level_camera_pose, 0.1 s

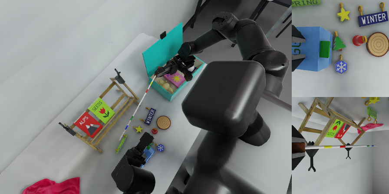R 71 790 538, -88 0 -48, 0 -100 0, 18. L -26 856 92, 19 95 24, 79 0 -61, 21. Camera 989, 0 90 44, 100 0 0
R518698384412500452500400500018 L494714273519595524579500439021

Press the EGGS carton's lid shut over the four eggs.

R518698385412500452500400500000 L498711278528589536578500438035
